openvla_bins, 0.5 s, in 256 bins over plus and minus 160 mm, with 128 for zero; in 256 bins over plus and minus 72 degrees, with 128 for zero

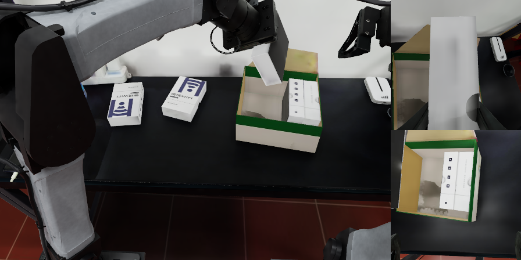R 306 -127 450, -14 15 98, 97 22 11, 98. L 146 -193 541, 60 0 80, 80 -7 -60, 36. Camera 555, -3 -62 -78

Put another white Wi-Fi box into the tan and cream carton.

128 127 128 128 128 128 255 161 148 155 129 106 136 0
